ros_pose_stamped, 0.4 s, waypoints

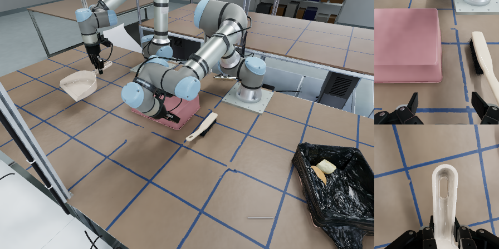R 432 -405 161, 0 0 -100, 24 97 0, 30. L 538 166 126, -63 -1 -78, -1 100 0, 87. Camera 1158 643 763, -64 -40 -65, -53 85 0
right_pose: {position: {x: 0.4317, y: -0.4051, z: 0.1609}, orientation: {x: -0.119, y: -0.993, z: 0.001, w: 0.001}}
right_gripper: {position: 0.0304}
left_pose: {position: {x: 0.5378, y: 0.1657, z: 0.1261}, orientation: {x: 0.004, y: -0.942, z: 0.001, w: 0.335}}
left_gripper: {position: 0.0873}

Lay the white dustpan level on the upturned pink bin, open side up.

right_pose: {position: {x: 0.4284, y: -0.2644, z: 0.1840}, orientation: {x: -0.081, y: -0.997, z: -0.002, w: 0.002}}
right_gripper: {position: 0.0000}
left_pose: {position: {x: 0.5380, y: 0.1657, z: 0.1263}, orientation: {x: 0.004, y: -0.942, z: 0.001, w: 0.335}}
left_gripper: {position: 0.0876}
